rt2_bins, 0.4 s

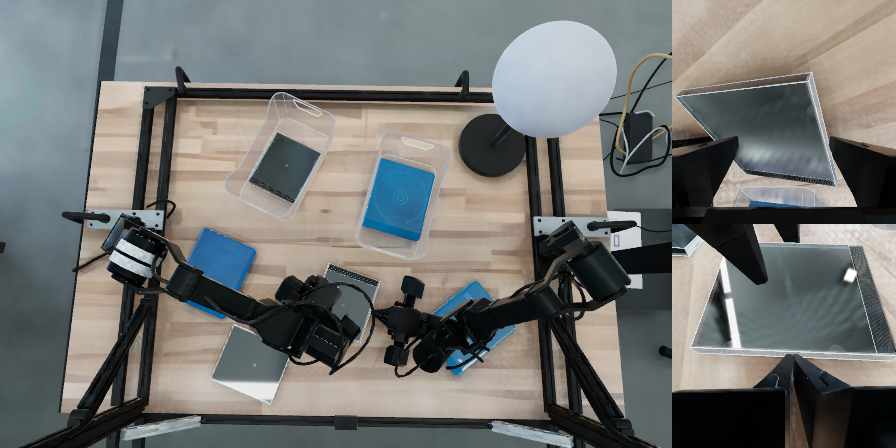R -148 -66 10, 20 79 -57, 97 -25 0, 0. L -133 38 32, 26 -37 -89, 59 79 -15, 80. Camera -146 25 1012, 20 0 -98, 2 -100 0

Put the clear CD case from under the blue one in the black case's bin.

0 127 128 128 128 128 128 255 132 123 135 118 114 168 0
